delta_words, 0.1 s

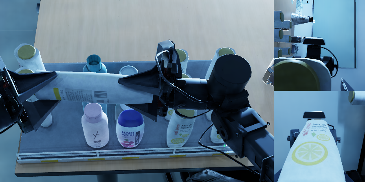R 1 543 331, -100 1 4, 1 100 0, 59. L -130 533 330, 85 -1 52, 0 -100 -2, 72. Camera 872, 3 85 52, 100 -4 0

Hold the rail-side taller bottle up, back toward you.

R right 1 up 6 near 3 ccw 1 close 41 L down 9 away 2 tipnear 2 tipleft 1 close 42
